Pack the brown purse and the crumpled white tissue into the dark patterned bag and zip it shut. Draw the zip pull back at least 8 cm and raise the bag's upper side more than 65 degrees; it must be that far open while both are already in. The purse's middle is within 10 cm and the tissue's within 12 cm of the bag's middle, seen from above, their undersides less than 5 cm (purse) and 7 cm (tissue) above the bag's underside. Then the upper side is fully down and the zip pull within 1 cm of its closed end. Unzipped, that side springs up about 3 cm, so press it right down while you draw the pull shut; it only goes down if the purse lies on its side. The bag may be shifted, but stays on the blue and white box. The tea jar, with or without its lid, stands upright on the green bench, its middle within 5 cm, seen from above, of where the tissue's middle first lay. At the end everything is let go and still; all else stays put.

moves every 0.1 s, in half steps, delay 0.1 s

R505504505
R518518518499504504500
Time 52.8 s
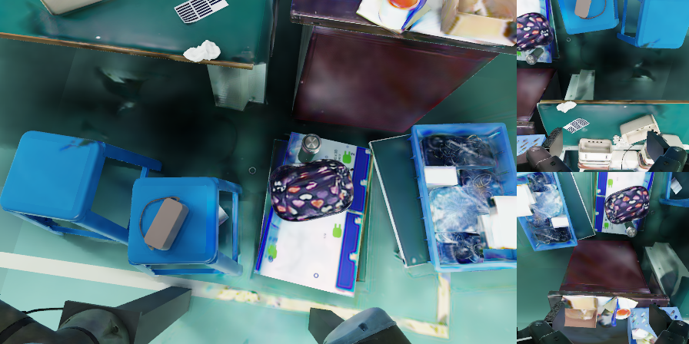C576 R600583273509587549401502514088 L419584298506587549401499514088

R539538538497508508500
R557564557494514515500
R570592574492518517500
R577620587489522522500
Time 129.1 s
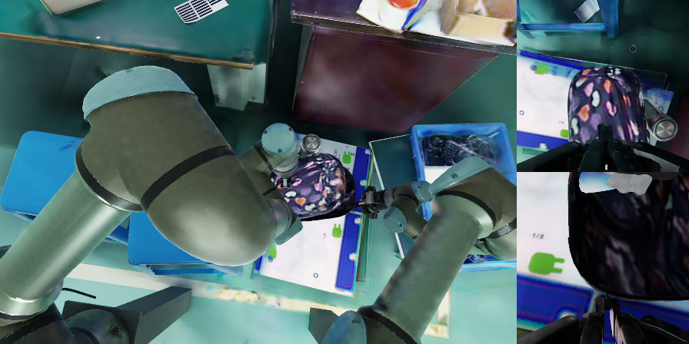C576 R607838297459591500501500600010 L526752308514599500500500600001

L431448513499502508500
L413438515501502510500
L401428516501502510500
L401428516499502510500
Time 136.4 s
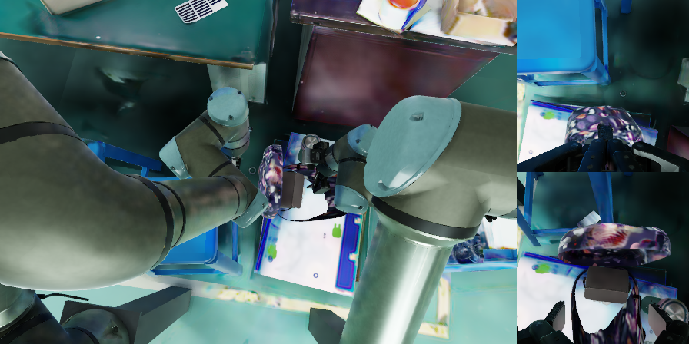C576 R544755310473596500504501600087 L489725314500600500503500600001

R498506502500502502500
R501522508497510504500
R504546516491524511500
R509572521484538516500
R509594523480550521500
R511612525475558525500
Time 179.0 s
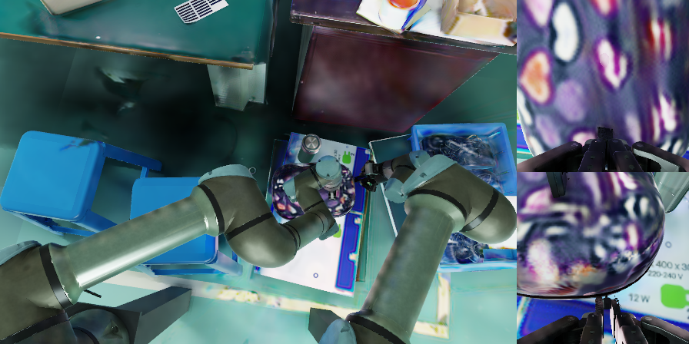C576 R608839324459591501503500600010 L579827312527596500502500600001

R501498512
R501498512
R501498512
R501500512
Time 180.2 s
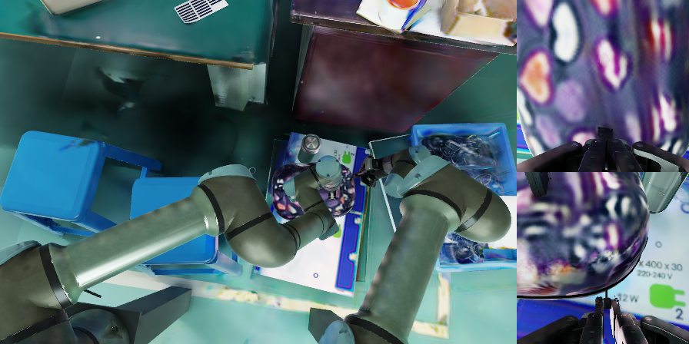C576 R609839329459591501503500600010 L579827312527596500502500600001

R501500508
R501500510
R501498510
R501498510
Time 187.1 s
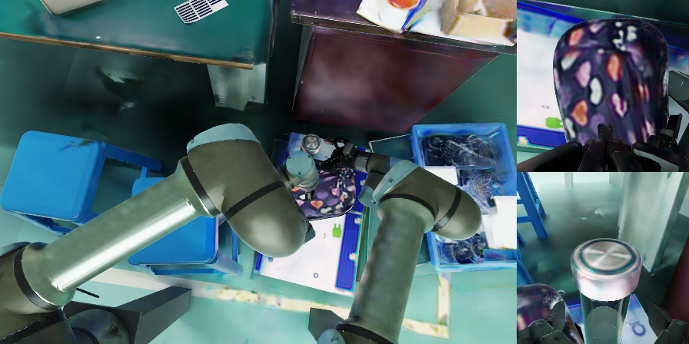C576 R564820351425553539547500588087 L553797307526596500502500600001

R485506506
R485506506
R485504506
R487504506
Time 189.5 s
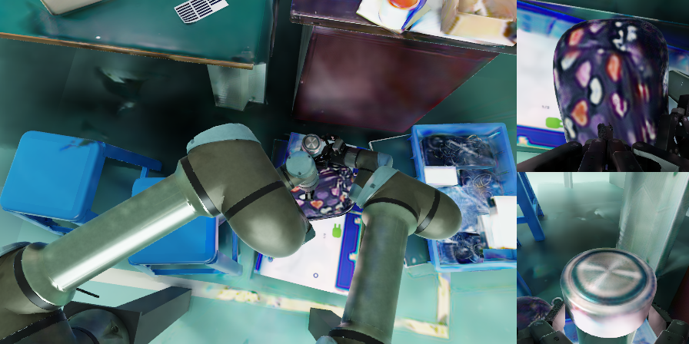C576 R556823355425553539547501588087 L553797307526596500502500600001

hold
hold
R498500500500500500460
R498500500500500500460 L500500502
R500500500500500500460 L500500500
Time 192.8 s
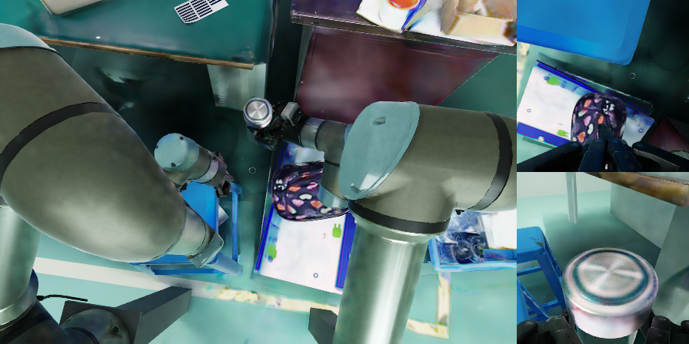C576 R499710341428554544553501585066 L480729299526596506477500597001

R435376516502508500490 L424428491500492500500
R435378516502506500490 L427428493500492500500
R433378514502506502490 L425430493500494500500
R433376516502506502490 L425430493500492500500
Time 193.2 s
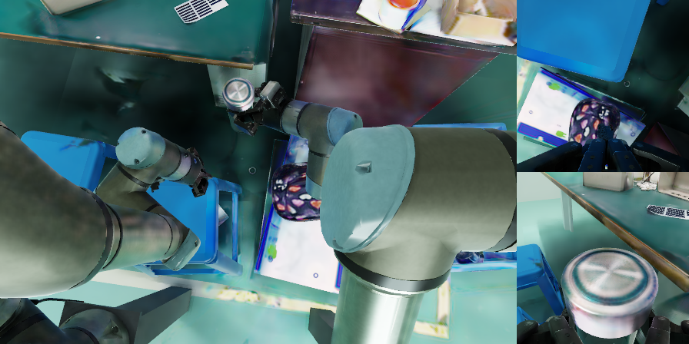C576 R489691343430554547556500583066 L468718298526596507473500596001

R435376516500508502490 L425430493500492500500
R436376518500506500490 L424430491500492500500
R436376518502506500490 L424430491500492500500
R437384530 L428432491500494500500
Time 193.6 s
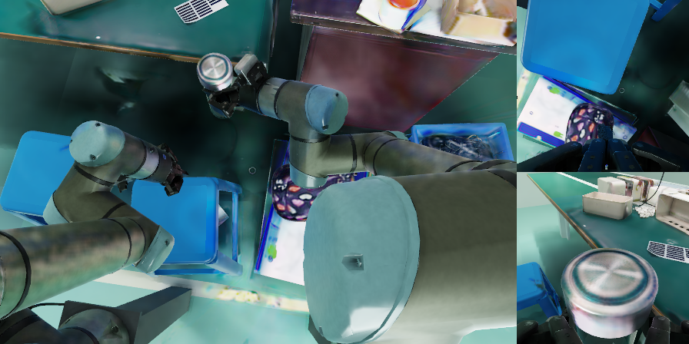C576 R476668346432553550559500581066 L453704296525596508467500595001

R440390540502506500490 L431434494500494500500
R454416550 L443448495500494500500
R464436551 L453456496
R481462543 L471474495
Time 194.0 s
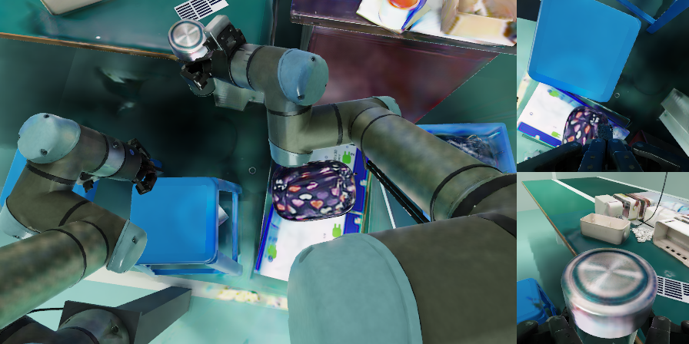C576 R467652354433553552561500579066 L442693295525596509464500593001

R486474534 L479482496
R494488517 L492494499
R495490521 L492492499500498500500
R495492523 L492492499
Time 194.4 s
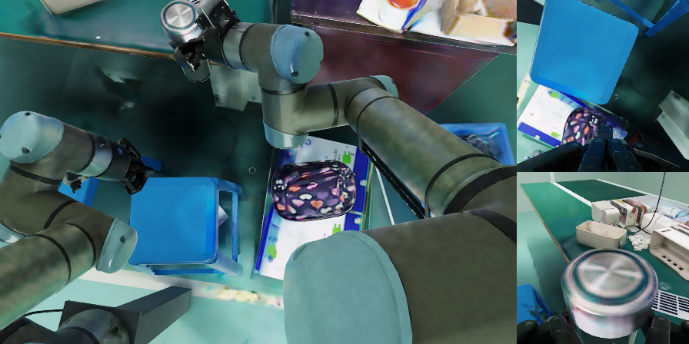C576 R465649358433553552561500579066 L440691295525596509464500593001

R496490533 L488488499
R498492532 L488490499
R502494532 L488488499
R504496534 L488488499500498500500
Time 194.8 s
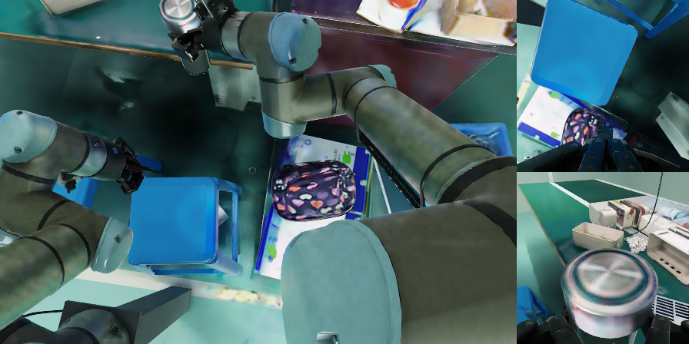C576 R465648364433553552561500579066 L438689294524597509463500593001

R506498533 L488488499
R504498534 L488488499
R504498534 L488488499
R504498532 L488488501502498500500
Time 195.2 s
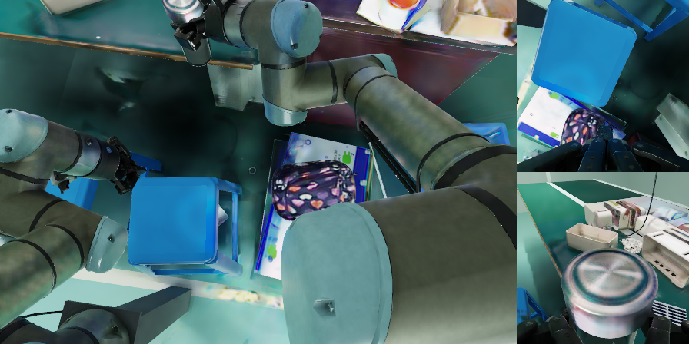C576 R466648370433553552561500579066 L435687294524597510462500593001

R505498522 L492492501
R502498520 L494492501
R502498520 L492494499
R503498524 L492492499
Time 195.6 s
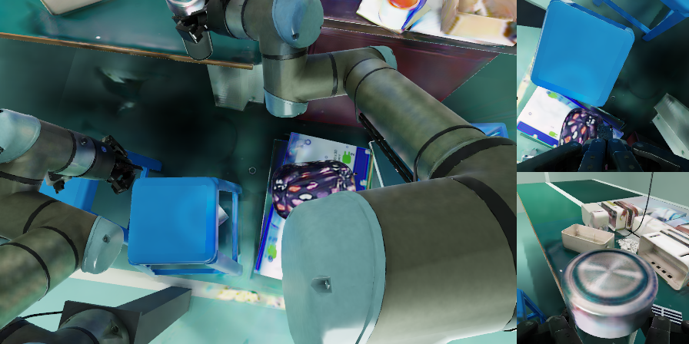C576 R466649374433553552561500579066 L434686294524596511461500592001

R504500520 L492494499
R502500518 L494492501
R502502518 L494494501
R502500516 L494494501
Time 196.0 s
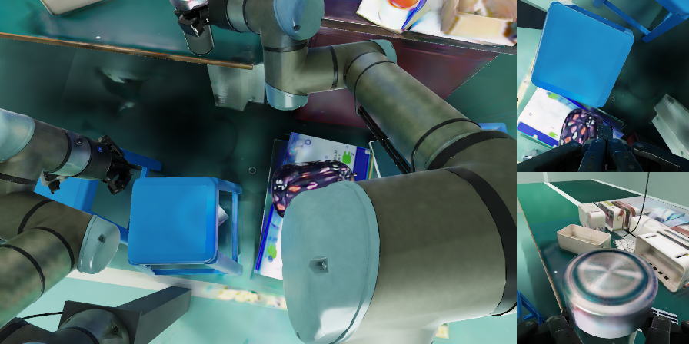C576 R467649377433553552561500579066 L433685294524596511461500592001

R503504512 L494496499500498500500
R501506508 L494494501
R501508506 L496494500
R501504506 L496496500
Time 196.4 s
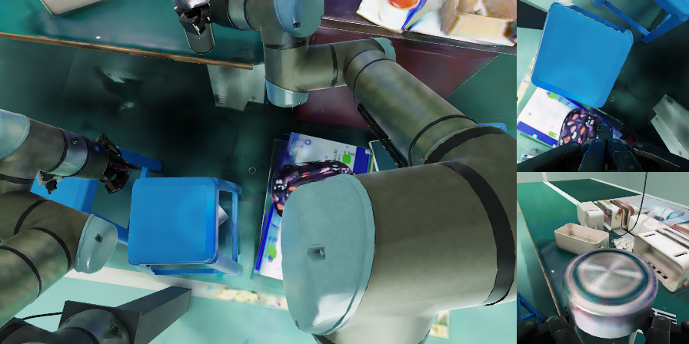C576 R467651379433553552561500579066 L432684294524596511461500592001

R500504504 L496496500
R501502506 L496496500
R500500504 L496498500
R500500504 L498498500
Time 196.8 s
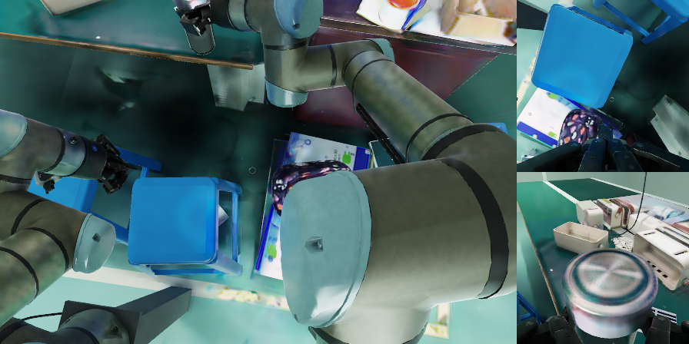C576 R467652379433553552561500579066 L431683294524596511461500592001

R500502502
R500504502 L498498500
R500502500
R500502500 L498496500
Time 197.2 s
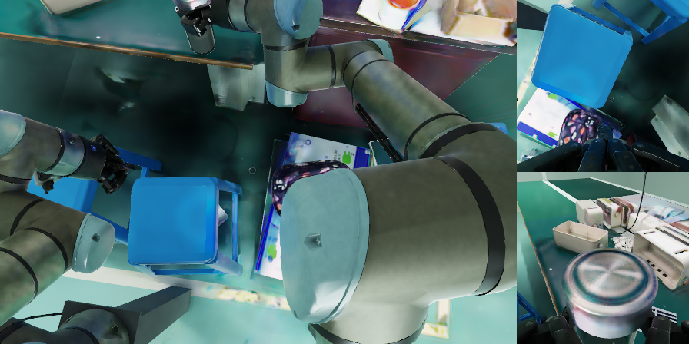C576 R467653379433553552561500579066 L431683294524596511461500592001

L498496500
R500504500 L498496500
R500506500 L496498500
R500508500
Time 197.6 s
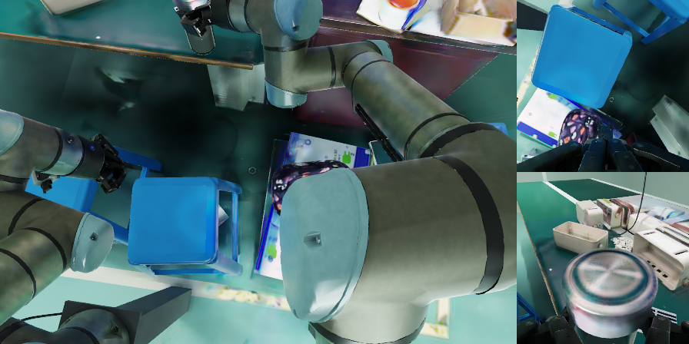C576 R467653379433553552561499579066 L431683294524596511461500592001

R502510500 L498498500
R502512500 L498498500
R502512500
R502512500
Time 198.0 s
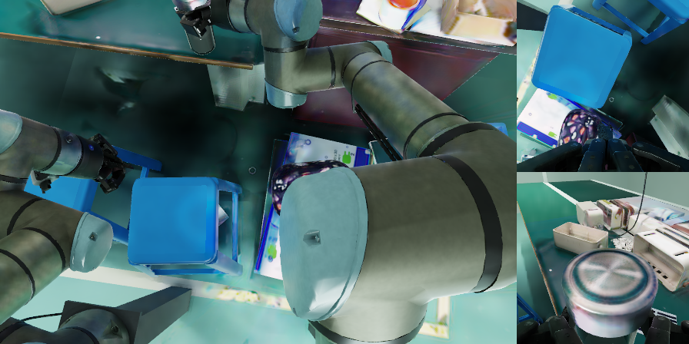C576 R467653379433552552561499579066 L430682294524596511461500592001

R502512500
R502512500
R502512500
R502512498
R502512498
R502512498
R502512498
R502512498498500500522
R502512498498500500522
R502512498498500500522
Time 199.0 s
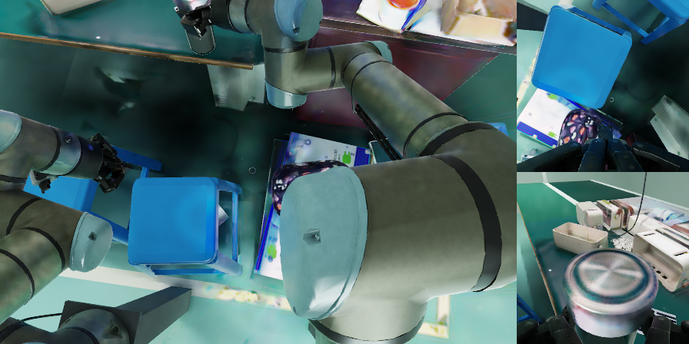C576 R467654379433552552561499579071 L430682294524596511461500592001

R500506500498500500516
hold
hold
hold
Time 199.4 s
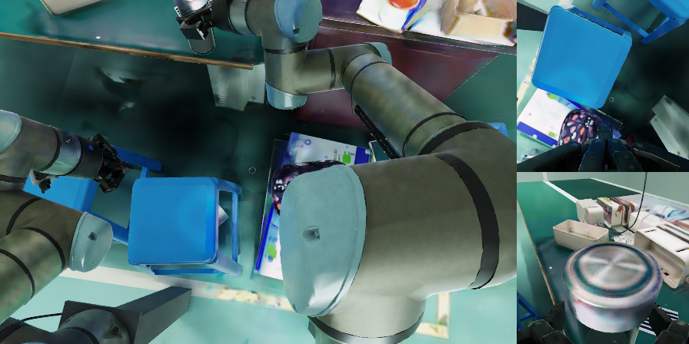C576 R467655379433553552561500579087 L430682294524596511461500592001

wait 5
R509500493
R519498488
R524496481
R524490481
R524492481
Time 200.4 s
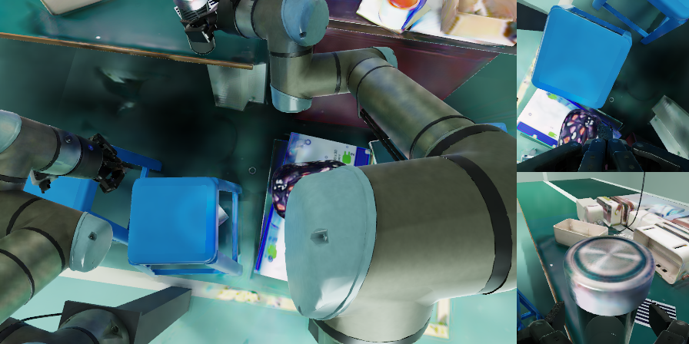C576 R470655377433553552561500579087 L430682294524596511461500592001

R524490481
R522486481
R520484481
R529472476
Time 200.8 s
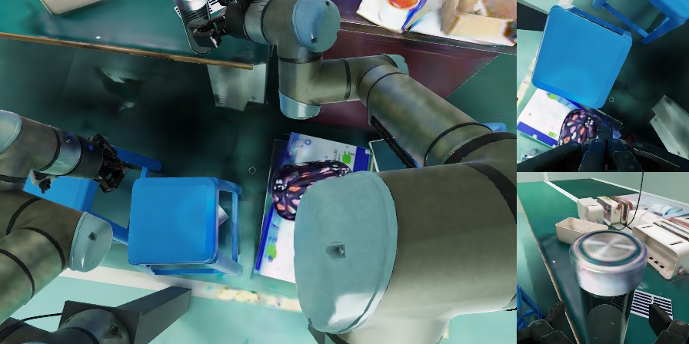C576 R475653374433553552561500579087 L430682294524596511461500592001

R539460469
R559438454
R568428445
R568430447
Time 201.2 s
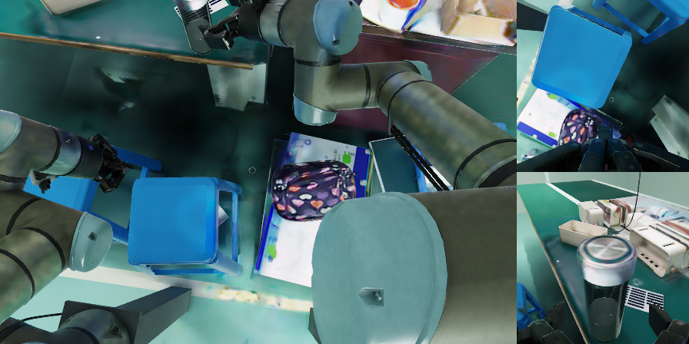C576 R484645367433553552561500579087 L430682294524596511461500592001

R557440455
R531466476
R513482488
hold
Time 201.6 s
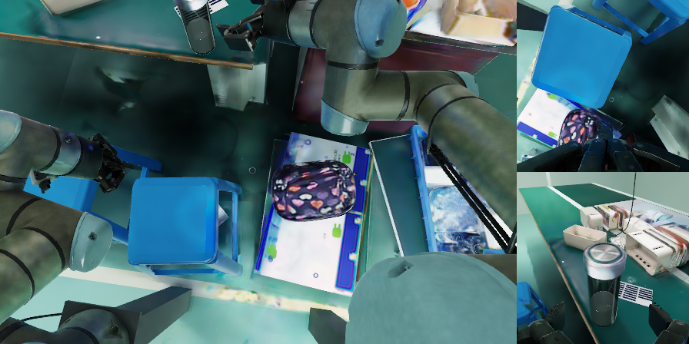C576 R491637361433553552561500579087 L430682294524596511461500592001

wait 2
R506508499
R524536501499498494500
R555576501499496488500
R582618498496494482500
R605648489496492480500
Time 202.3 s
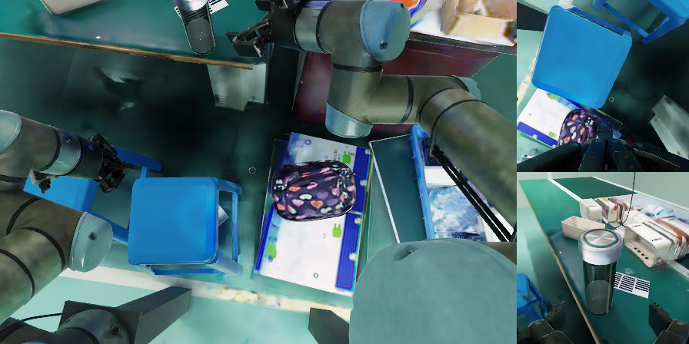C576 R499648361435557550559497581087 L430682294524596511461500592001

R620670477494490481500
R630684462494488481500
R630688446492484481500
R626684428492482483500
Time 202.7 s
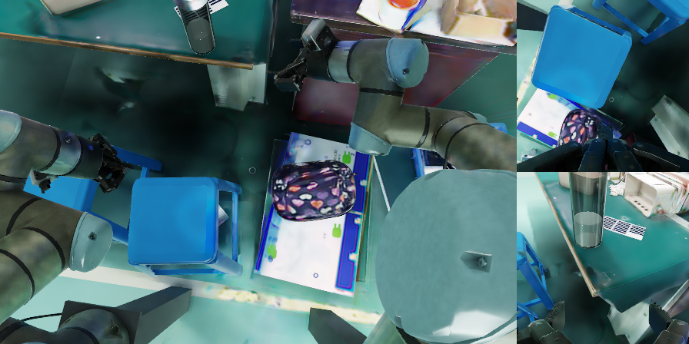C576 R521679355439566543552493585087 L430682294524596511461500592001

R616674415492480487500
R603660407493482491500
R587640405495482495500
R569616409496484497500
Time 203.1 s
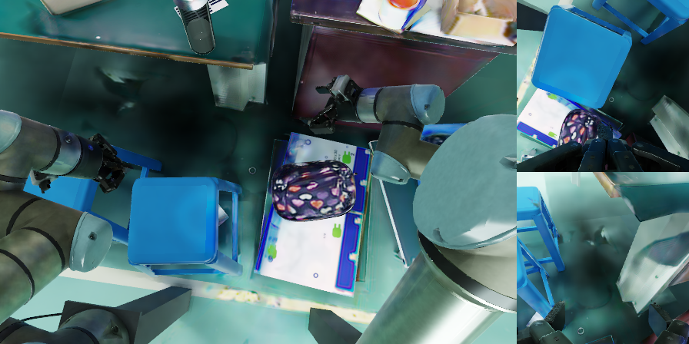C576 R540708340439572533541493591087 L430682294524596511461500592001

R552592419496486499500
R535568437496490500500
R521542459498494500500
R510520481
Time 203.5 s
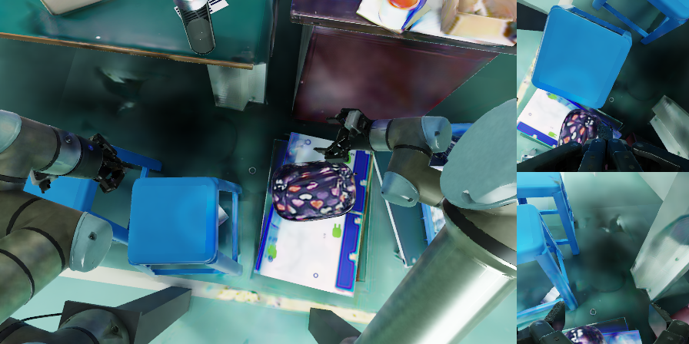C576 R548722328438573527535495594087 L430682294524596511461500592001

R501504494
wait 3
R506510503
R526534515500498496500
R557572533499494490500
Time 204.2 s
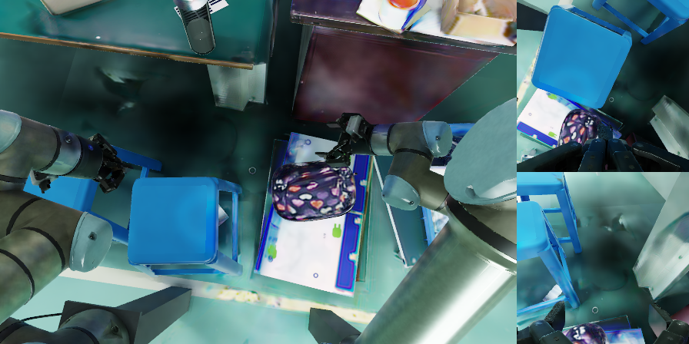C576 R549723328438573527534495594087 L430682294524596511461500592001

R585610548498490486500
R608644555498488484500
R625672551496486482500
R636696544495484478500
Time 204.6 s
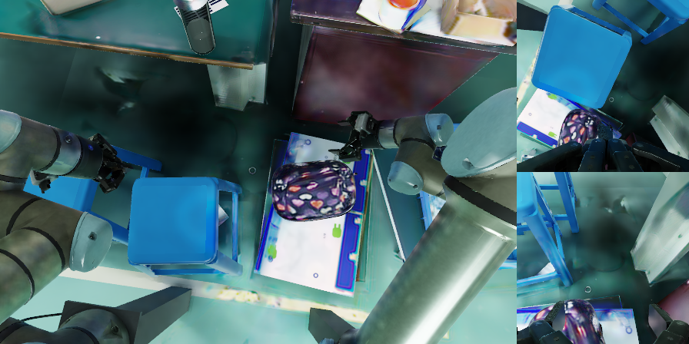C576 R567747337443579522527493596087 L430682294524596511461500592001

R640712527493482479500
R638722509494480481500
R632722490492478483500
R617714471492478485500
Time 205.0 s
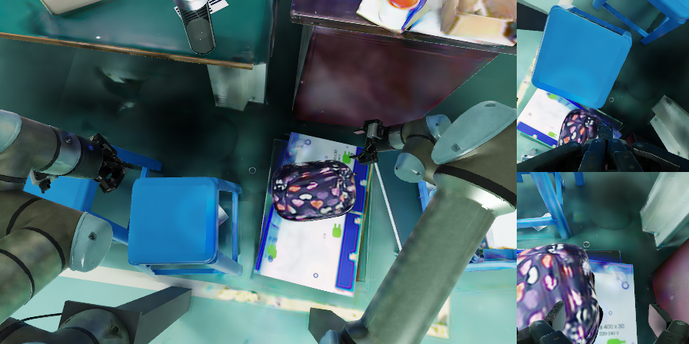C576 R592786341452587512514494599087 L430682294524596511461500592001

R602698459490478487500
R582674450491480489500
R565644452493484491500
R545608456495488495500
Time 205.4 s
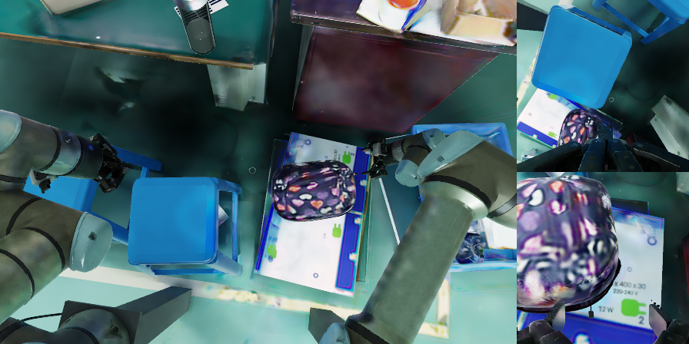C576 R608818333458591502501499600087 L430682294524596511461500592001

R527568473498492496500
R510530485
R501508496
hold
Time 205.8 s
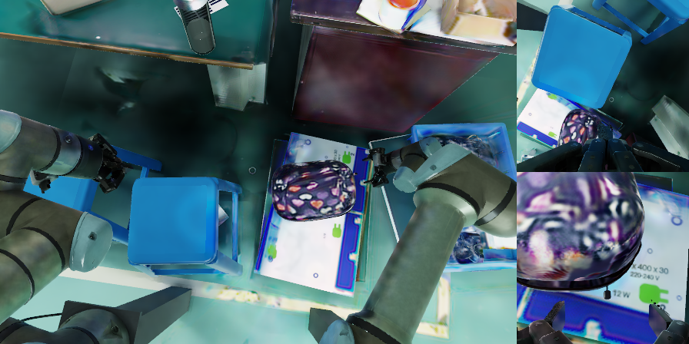C576 R612827329459591499498500600087 L430682294524596511461500592001

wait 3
L511500511
L545502539500502500500
L600510578498508500500
L659522609498512500500
L712540621498516500500
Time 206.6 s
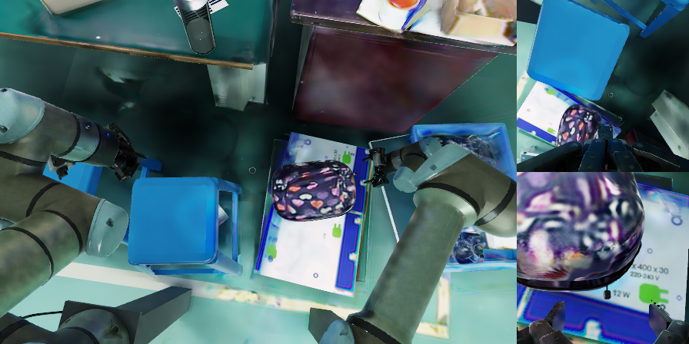C576 R612827329459591499498500600087 L445683306525596509464500593001

L756560612500518500500
L787582588500520502500
L691560545500512502500
L692572521500510502500
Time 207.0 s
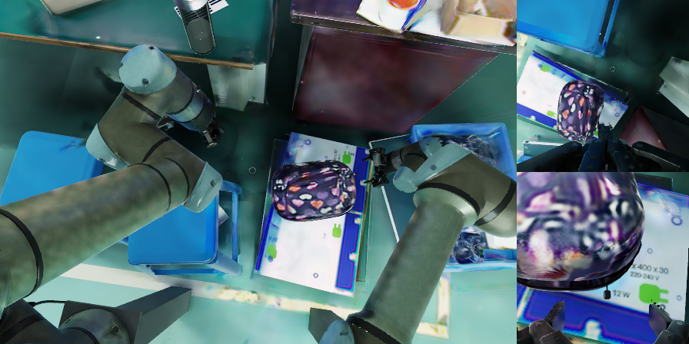C576 R612827329459591499498500600087 L491695322525597507474500597001

L698582502500510500500
L755608489500516500500
L694592472500512500500
L624562475500508500500
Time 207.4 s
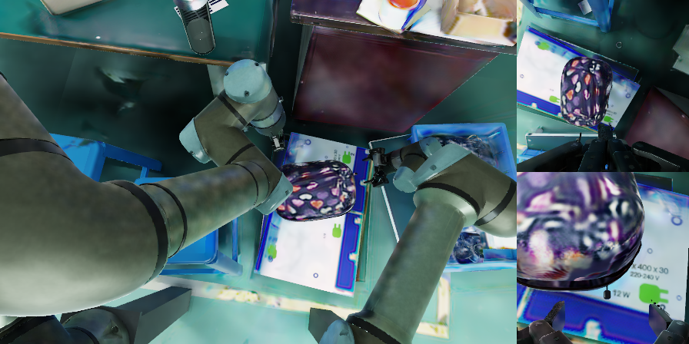C576 R612827329459591499498500600087 L522708322525597506480500598001

L555530485
L514510496
hold
hold
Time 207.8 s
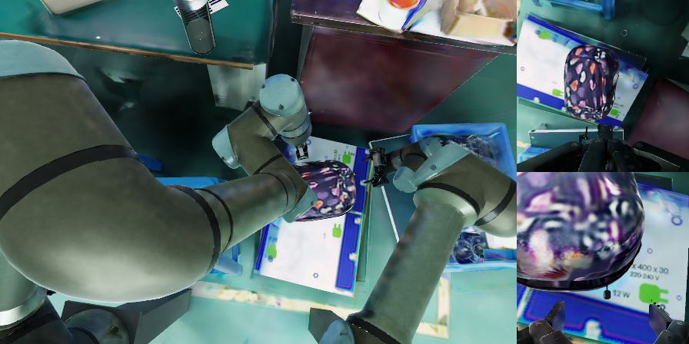C576 R612827329459591499498500600087 L533714320526597505482500598001

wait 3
L508508501
L529528508
L561560519500504500500
L590594527
L612628528500508500500
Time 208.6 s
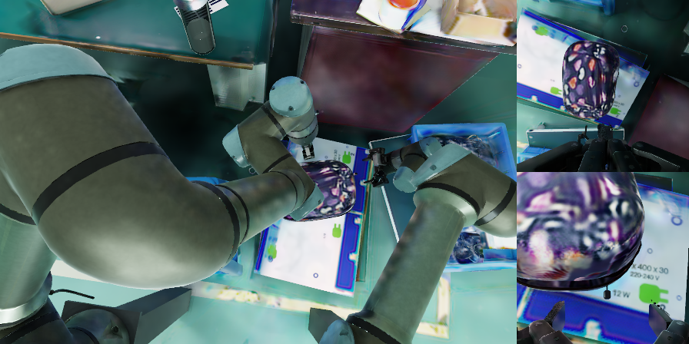C576 R612827329459591499498500600087 L542722323526597505484499599001

L624658523500508500500
L625688513500510500500
L617710500498508500500
L603724487498508500500
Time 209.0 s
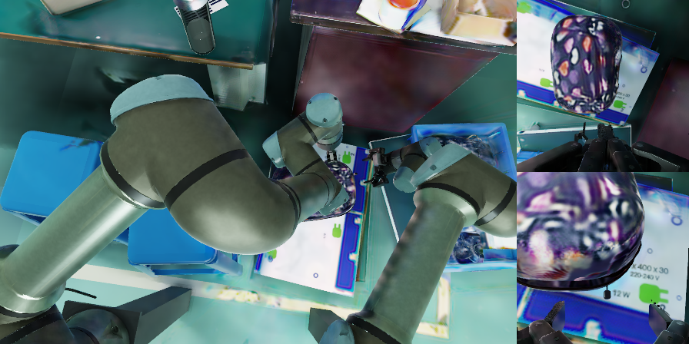C576 R612827329459591499498500600087 L565754326526596503489499599001

L585728473498508500500
L564724460500510502500
L542710450500508502500
L524688449500508502500
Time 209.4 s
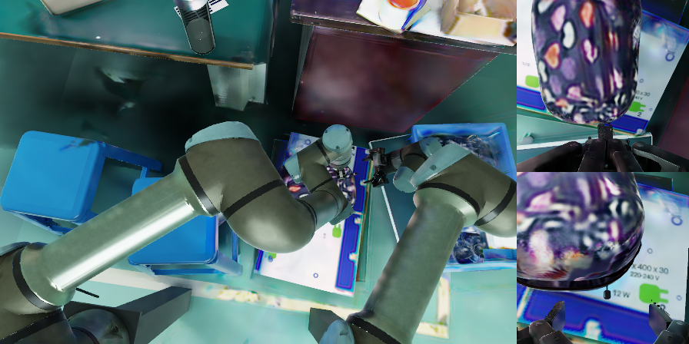C576 R612827329459591499498500600087 L578794320526597502495500600001

L508658451
L501620460500504500500
L497574472
L499532488
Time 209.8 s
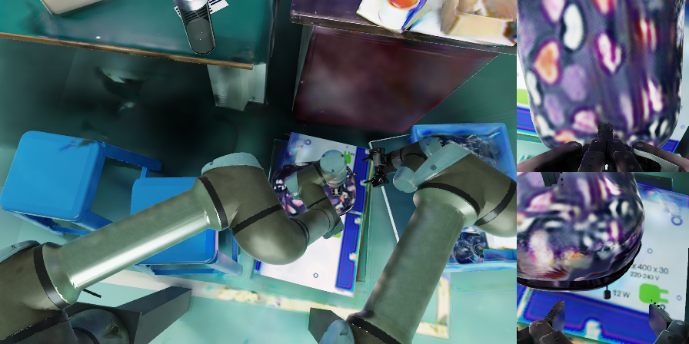C576 R612827329459591499498500600087 L579817313526597501497500600001

L500508498
hold
hold
hold
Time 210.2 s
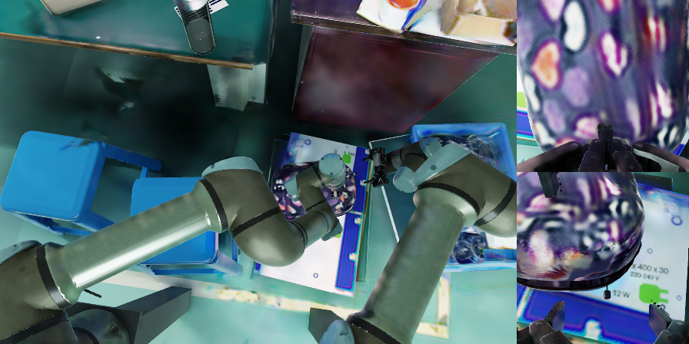C576 R612827329459591499498500600087 L579818313526597501497500600001

hold
R498510500500500500460 L498508498
R496520500498500500460 L498514498
R496518500498500500460 L500512500
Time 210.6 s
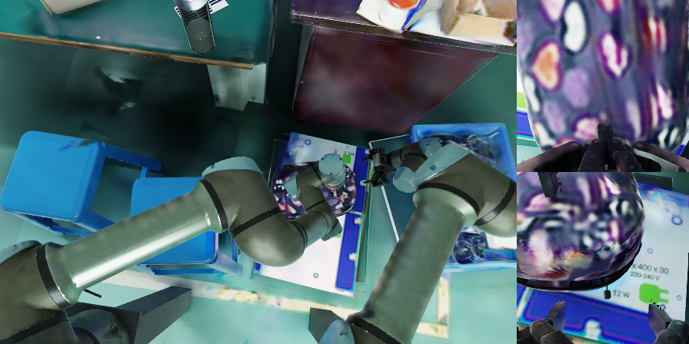C576 R612828329459591499498500600079 L579819312526597501497500600001

R494516501500500500460 L502510500
R494514501500500500473 L500510500
R494518501500500500484 L500512500
R496516502 L500512500
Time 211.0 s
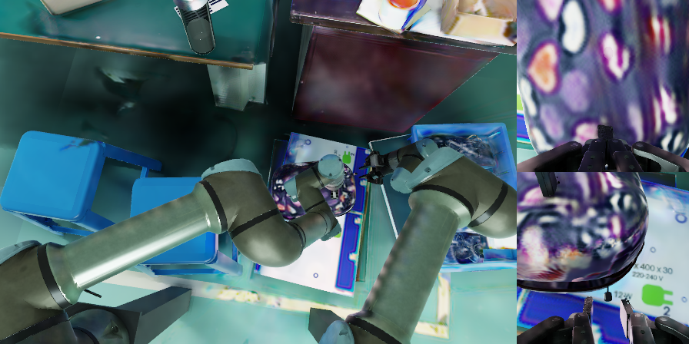C576 R611831330459591499498500600031 L579821312526597501497500600001

R496516500 L500510500500502500500
R496514502 L500510500
R496512500 L500508500
R496512500 L500510500
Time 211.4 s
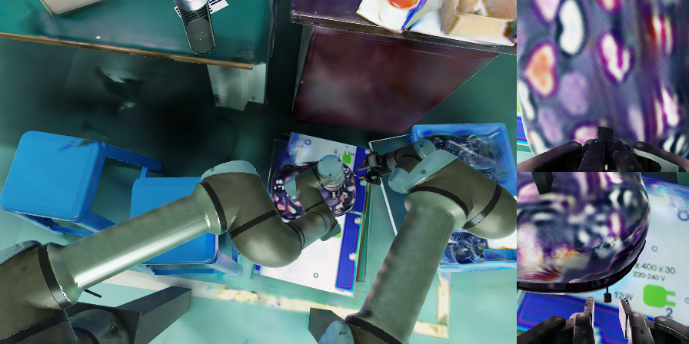C576 R610834330459591499498501600030 L579822312526597501498500600001

R496510500 L498510498
R496510500 L498510498
R498508500 L496508499
R498508500 L498508498
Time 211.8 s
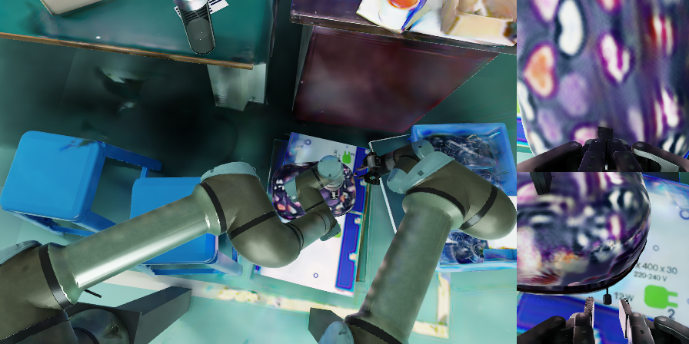C576 R610836330459591498498501600030 L579824313526597501498500600001

R498506502 L496508499
R498506502 L496508499
R496506500 L496508499
R498506500 L496508499
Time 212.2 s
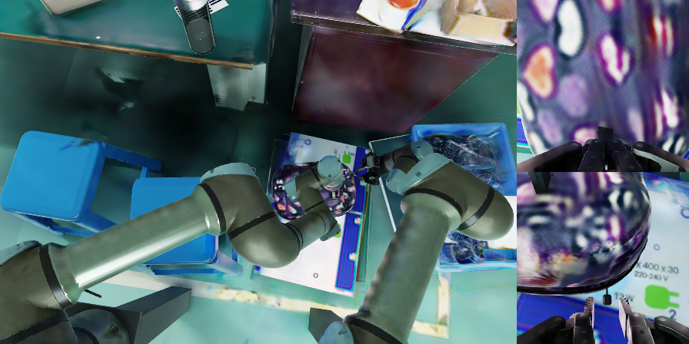C576 R609837330459591498498501600030 L579824313526597501498499600001

R498504500 L496508499
R498504502 L496508499
R496504500 L496508499
R496506500 L496508499
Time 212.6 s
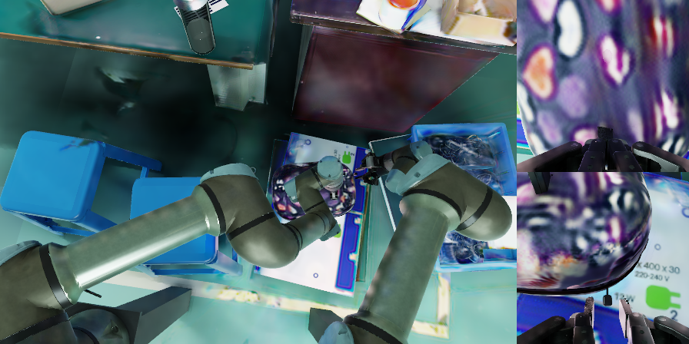C576 R609838330459591498498501600030 L579825313526597501498499600001

R498506502 L496508499
R498506502 L496508499
R498504502 L496508499
R498504500 L496506499
